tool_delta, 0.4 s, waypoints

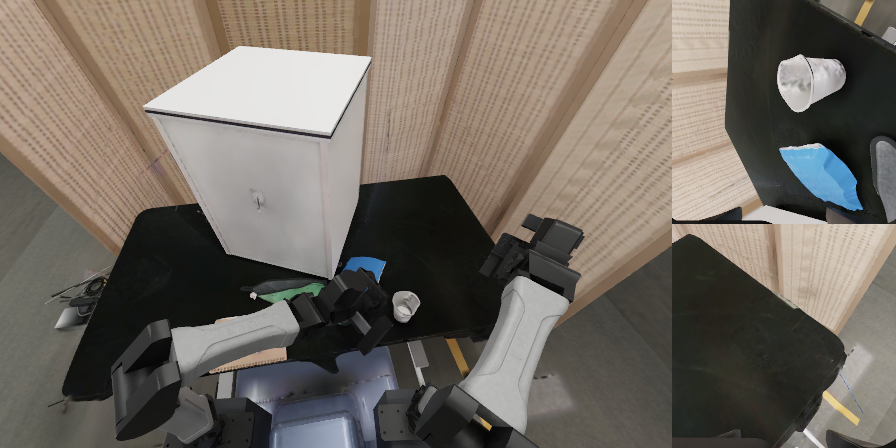R 389 563 312, 44 72 54, 78 0 -63, 74. L 64 643 353, 63 60 49, -49 80 -36, 73. Camera 817, -1 75 66, 100 1 0

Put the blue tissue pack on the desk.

L505496497501503501501
